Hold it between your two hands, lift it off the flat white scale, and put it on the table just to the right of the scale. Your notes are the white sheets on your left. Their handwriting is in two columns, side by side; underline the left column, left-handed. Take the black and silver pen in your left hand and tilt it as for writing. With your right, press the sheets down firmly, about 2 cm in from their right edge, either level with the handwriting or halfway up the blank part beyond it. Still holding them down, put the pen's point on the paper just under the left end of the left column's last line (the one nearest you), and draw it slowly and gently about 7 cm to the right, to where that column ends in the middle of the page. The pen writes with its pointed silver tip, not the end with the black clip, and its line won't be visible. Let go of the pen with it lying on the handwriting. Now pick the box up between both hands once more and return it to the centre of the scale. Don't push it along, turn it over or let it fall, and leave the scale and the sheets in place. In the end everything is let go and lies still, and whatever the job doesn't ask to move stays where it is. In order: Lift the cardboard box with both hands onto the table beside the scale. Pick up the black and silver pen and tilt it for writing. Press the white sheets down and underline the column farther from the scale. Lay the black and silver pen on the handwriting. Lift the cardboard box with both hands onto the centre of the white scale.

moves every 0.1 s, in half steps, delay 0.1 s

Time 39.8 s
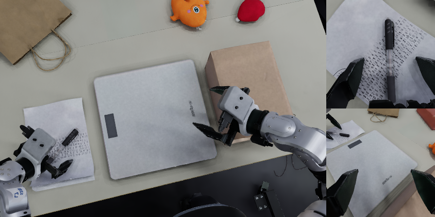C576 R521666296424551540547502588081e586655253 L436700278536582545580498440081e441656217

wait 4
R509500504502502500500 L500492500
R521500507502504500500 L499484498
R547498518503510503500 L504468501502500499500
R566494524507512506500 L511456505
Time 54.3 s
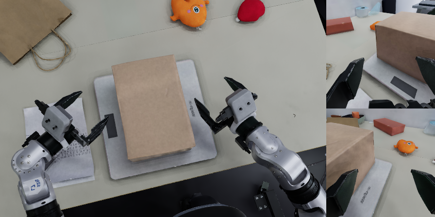C576 R527673309444527578582501558081e579671239 L462673300564524573575499434081e450667224

R520500501 L460502488495490503500
R523500499 L460500486496490501500
R523498499 L460500486496490501500
R521498499 L462500487496490501500
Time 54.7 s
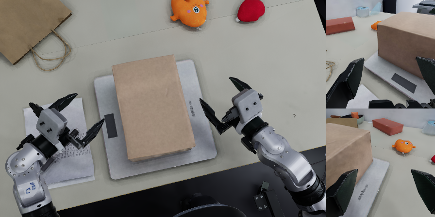C576 R530672308444527578582501558081e581670238 L460672298564524573575499434081e449666223

R516500500 L467502490495492503500
R512504503 L470504495495492503500
R509506504 L472504495495492503500
R509508504499506498500 L472504497497490503500
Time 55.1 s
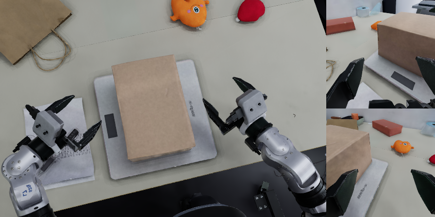C576 R531671308444526579582502558081e581670237 L459672297564524573575499434081e448665222

R509508504499506498500 L474504498497490503500
R509508504499506498500 L474504498497490503500
R508508502 L480504499498492501500
R506508501 L486504499
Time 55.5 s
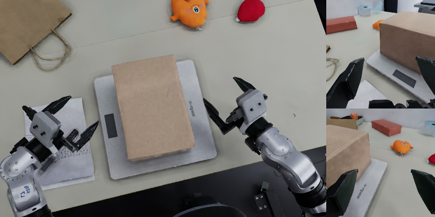C576 R531671308445527579582502557081e581670237 L457672297562526574577499436081e448665222

R504506501 L492504500
L496502499
hold
hold
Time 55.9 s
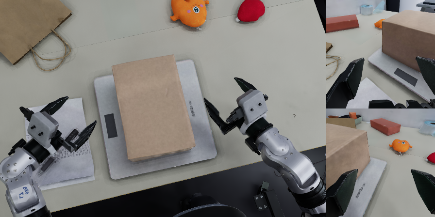C576 R532672308446527580583501556081e581670237 L456672297561526575578498437081e448665221

hold
hold
hold
hold
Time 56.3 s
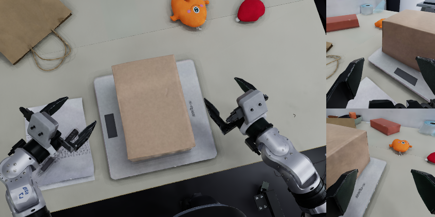C576 R532672308446527580583501556081e581670237 L456672297561526575578498437081e448665221

hold
hold
hold
hold
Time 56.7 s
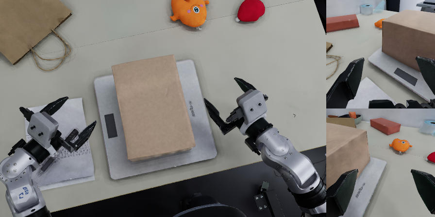C576 R532672308446527579583501556081e581670237 L456672297561526575578499437081e448665221

hold
hold
hold
hold
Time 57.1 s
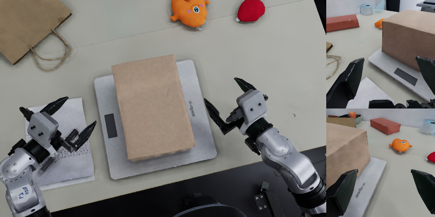C576 R532672308446527579583501556081e581670237 L456672297561526575578499437081e448665221

done
